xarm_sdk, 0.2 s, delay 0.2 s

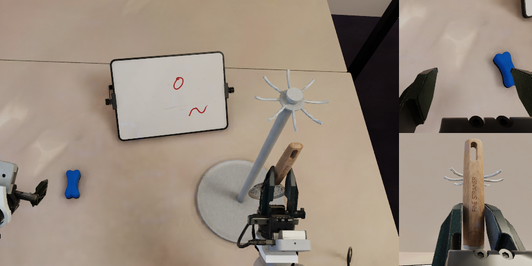R 284 -176 346, 74 0 67, 0 -100 1, 23. L 379 288 93, 81 -19 -55, -22 -98 2, 81. Camera 10 22 917, 51 -11 -85, -3 -99 11
right.set_servo_cartesian([283.9, -175.6, 346.0, 0.8, -48.1, 179.1])
right.set_gripper_position(243)
left.set_servo_cartesian([379.4, 288.3, 92.8, 177.8, -56.6, -10.6])
left.set_gripper_position(842)

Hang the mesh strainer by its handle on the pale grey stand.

right.set_servo_cartesian([283.0, -177.6, 348.9, 1.0, -47.7, 178.6])
right.set_gripper_position(0)
left.set_servo_cartesian([379.4, 288.2, 92.8, 177.8, -56.6, -10.6])
left.set_gripper_position(850)
